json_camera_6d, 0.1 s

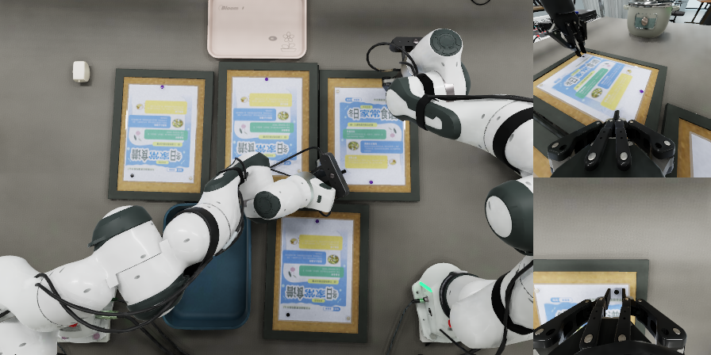R 394 -263 1264, 0 9 100, 100 1 0, 27. L 223 -14 1247, 64 -23 73, 42 90 -8, 0. Camera 1267, 0 -9 -100
{"right": {"position": [0.394, -0.263, 1.264], "rotation": [0.008, -0.996, 0.094, 1.000, 0.007, -0.005], "gripper": 0.027}, "left": {"position": [0.223, -0.014, 1.247], "rotation": [0.641, -0.358, -0.679, 0.418, 0.905, -0.082], "gripper": 0.000}}

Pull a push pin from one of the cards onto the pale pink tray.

{"right": {"position": [0.394, -0.262, 1.267], "rotation": [0.008, -0.996, 0.092, 1.000, 0.007, -0.004], "gripper": 0.026}, "left": {"position": [0.222, -0.013, 1.255], "rotation": [0.647, -0.355, -0.675, 0.415, 0.906, -0.078], "gripper": 0.000}}
